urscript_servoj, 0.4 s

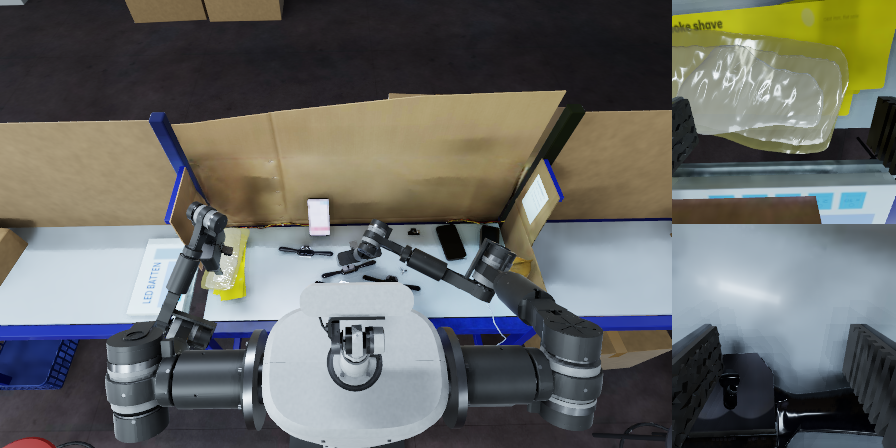R joints -45 89 26 -78 22 81 48, 523 -34 29, 41 10 -91, 25 -97 1, 56. L joints 49 79 -65 -91 -29 124 60, 474 426 114, -2 1 -100, -100 1 2, 80. Camera -171 21 1281, 56 1 -83, -1 -100 -2
servoj([-0.7898, 1.5554, 0.4480, -1.3617, 0.3789, 1.4217, 0.8347]) # right
rq_move(77) # right
servoj([0.8516, 1.3816, -1.1334, -1.5900, -0.5126, 2.1718, 1.0546]) # left
rq_move(0) # left

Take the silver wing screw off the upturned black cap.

servoj([-0.7730, 1.5664, 0.4639, -1.3578, 0.4130, 1.4646, 0.8196]) # right
rq_move(82) # right
